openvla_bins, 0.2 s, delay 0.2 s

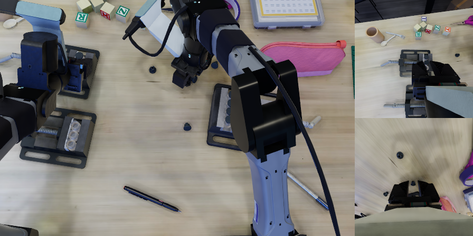R 31 -108 941, -7 33 94, 54 -78 31, 36. L -240 -138 857, 6 -44 90, 98 17 2, 31. Camera 859, 7 -33 -94

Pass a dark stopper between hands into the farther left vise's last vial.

128 128 128 128 128 128 0 121 127 128 127 126 123 84
